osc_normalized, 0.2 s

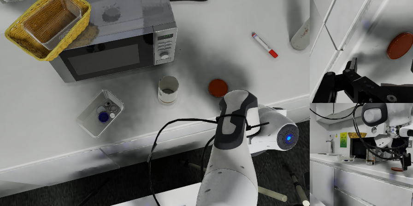R 398 -374 54, 55 0 -83, 70 54 47, 88. Camera 140 -8 1050, 31 -7 -95, -22 -97 0

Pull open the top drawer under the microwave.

[-0.125, -0.028, -0.030, 0.115, -0.072, -0.070, -1.00]
